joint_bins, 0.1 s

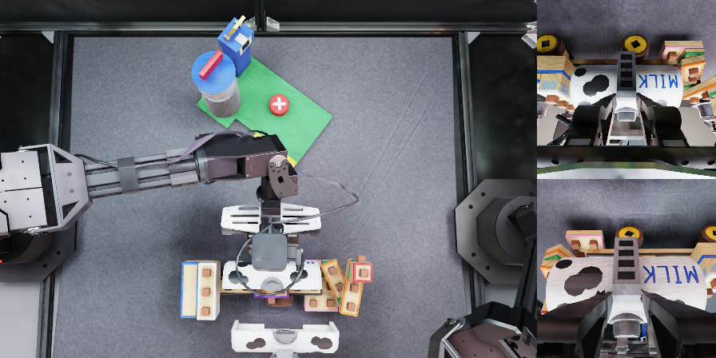R joints 38 43 -52 -33 117 -61, -201 -35 176, 58 -1 -81, 1 100 0, 26. L joints 11 32 -18 -43 88 109, -52 -15 132, -71 1 -71, 0 -100 -1, 26. Camera 2 -9 844, 12 0 -99, 0 -100 0

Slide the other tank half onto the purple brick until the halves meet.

127 129 127 128 127 128 0 128 128 129 128 128 128 0
